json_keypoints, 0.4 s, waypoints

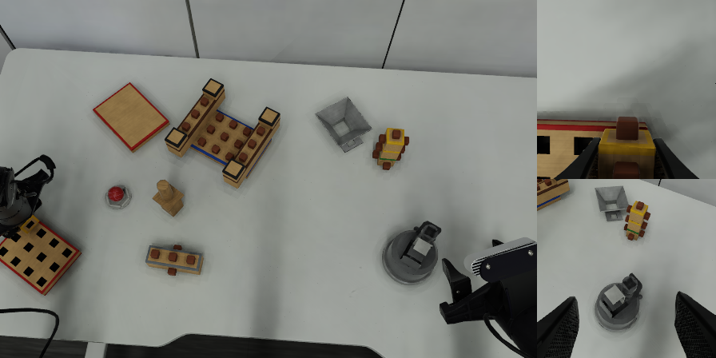R 232 -261 275, 72 23 -65, 39 -91 11, 63. L 306 455 45, 11 22 -97, 86 -50 -1, 31. Camera 28 -14 943, 40 4 -92, 9 -100 0
{"right": {"points": [145.0, -288.5, 353.4, 215.3, -223.3, 270.1, 247.7, -299.4, 279.5]}, "left": {"points": [292.4, 428.1, 160.9, 328.1, 442.0, 44.3, 284.0, 467.6, 45.1]}}

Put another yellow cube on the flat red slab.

{"right": {"points": [145.0, -288.4, 353.4, 215.5, -223.7, 270.2, 247.5, -298.8, 279.4]}, "left": {"points": [287.0, 426.1, 145.1, 305.1, 445.8, 27.7, 287.6, 455.6, 28.3]}}
